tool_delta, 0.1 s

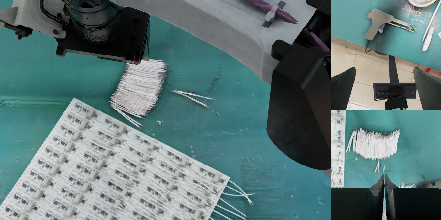R -19 722 414, 5 98 18, 17 -18 97, 0. L -397 495 131, -18 87 45, 93 1 36, 87. Camera 809, 2 91 42, 100 -2 0

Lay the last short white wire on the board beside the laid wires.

R502492504498498503499 L500500500500500500500
